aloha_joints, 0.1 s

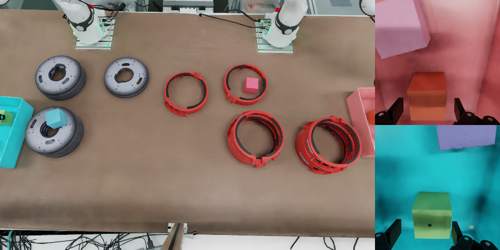R joints -20 39 -13 -92 1 116 -27, 515 -868 79, -30 2 -95, -7 -100 0, 76. L joints 29 44 12 -86 2 114 35, 488 954 79, -29 -1 -96, 2 -100 0, 77. Camera 881 24 1056, -33 0 -95, -1 100 0
[0.503, 0.765, 0.214, -1.494, 0.033, 1.992, 0.606, 0.88, -0.349, 0.680, -0.230, -1.611, 0.010, 2.024, -0.480, 0.86]

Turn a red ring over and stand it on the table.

[0.417, 0.568, 0.211, -1.663, 0.058, 1.946, 0.530, 1.00, -0.272, 0.477, -0.217, -1.775, -0.009, 1.994, -0.401, 0.59]
